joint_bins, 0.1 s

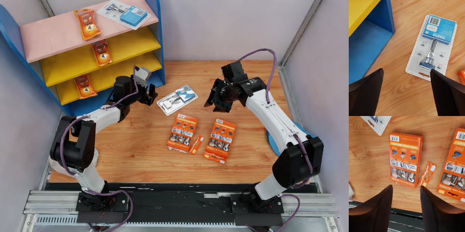R joints 21 90 85 -52 -7 43, 337 -125 208, 46 31 -83, -22 -87 -44, 41. L joints -15 98 57 20 18 7, 461 135 142, 77 -52 -37, -56 -83 1, 67. Camera -159 0 965, 51 2 -86, 1 -100 -2

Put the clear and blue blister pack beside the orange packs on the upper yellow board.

123 126 122 129 120 126 114 128 136 129 132 135 131 188
